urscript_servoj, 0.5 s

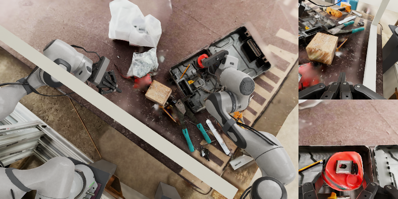R joints 131 -78 -116 -94 -67 151 -21, 754 -118 44, 38 45 -81, 78 -63 2, 74. L joints -82 -73 98 -132 27 119 76, 455 216 150, -11 -79 -61, -98 0 18, 0. Camera 292 2 1257, 16 6 -99, 36 -93 0
servoj([2.2906, -1.3622, -2.0292, -1.6413, -1.1631, 2.6356, -0.3661]) # right
rq_move(40) # right
servoj([-1.4318, -1.2791, 1.7187, -2.2989, 0.4679, 2.0762, 1.3343]) # left
rq_move(255) # left

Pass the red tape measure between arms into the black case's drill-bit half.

servoj([2.3064, -1.3805, -2.0389, -1.6217, -1.1758, 2.6500, -0.3673]) # right
rq_move(155) # right
rq_move(254) # left
